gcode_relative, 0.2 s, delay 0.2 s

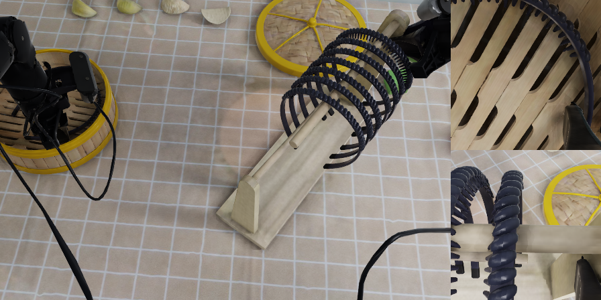R 544 -187 194, 42 67 -62, 86 -52 2, 11. L 421 324 44, 2 -7 -100, -90 -44 2, 17. Camera 6 0 753, 50 6 -86, 12 -99 0

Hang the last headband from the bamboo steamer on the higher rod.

T1 G91 G1 X0.0 Y0.0 Z0.0 A0.0 B0.0 C0.0 S6.3
T2 G91 G1 X0.4 Y0.0 Z-0.4 A0.0 B0.0 C0.0 S12.8
